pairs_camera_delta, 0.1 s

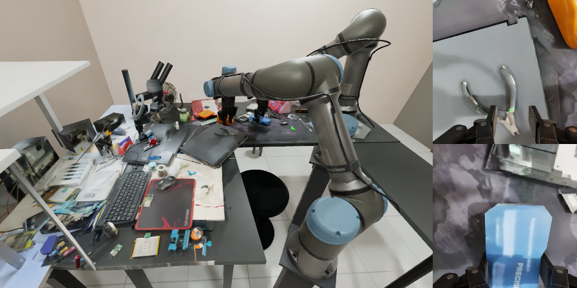R 283 -161 1272, 1 80 60, 62 -48 63, 59. L 66 -128 1166, 0 80 60, 78 -38 50, 41. Camera 695, 0 -80 -60

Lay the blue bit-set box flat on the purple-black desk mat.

R: position x=+0 y=+7 z=+5 grip=-41 | L: position x=+1 y=+14 z=+10 rotation rx=+0.0 ry=+0.3 rz=+0.2 grip=-1
